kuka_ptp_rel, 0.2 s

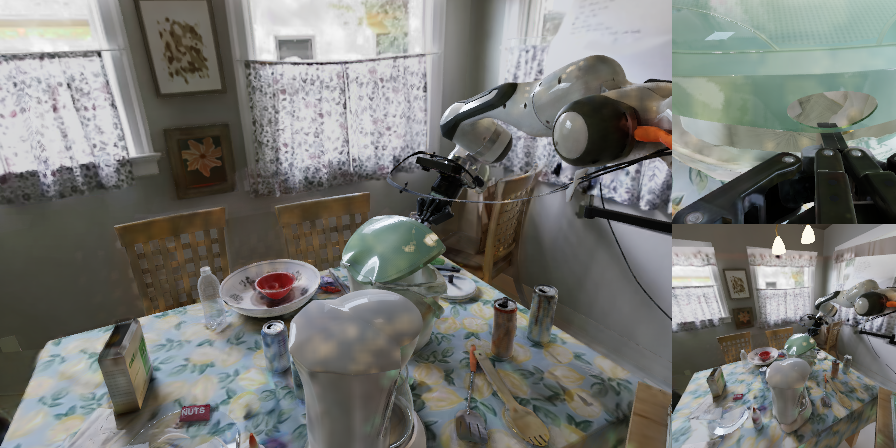R joints -35 44 -5 -69 43 96 59, 649 -299 290, 23 62 -75, 94 -33 2, 0. Camera 171 558 701, 63 -68 -37, -75 -66 -6

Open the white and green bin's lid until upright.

PTP_REL {A1 2.26, A2 -3.78, A3 -0.09, A4 -0.92, A5 -1.58, A6 -0.13, A7 3.48}
GRIP(0.0)
